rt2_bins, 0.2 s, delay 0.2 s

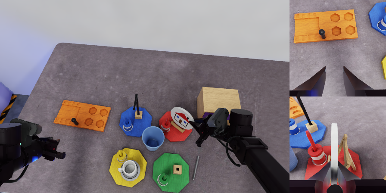R 456 -148 107, 44 75 -50, 81 -57 -14, 9. L 296 314 198, 57 -8 -82, -14 -99 0, 25. Camera 152 -4 782, 51 7 -86, 12 -99 -1

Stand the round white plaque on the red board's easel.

0 127 129 124 128 128 128 255 128 128 128 128 128 128 183
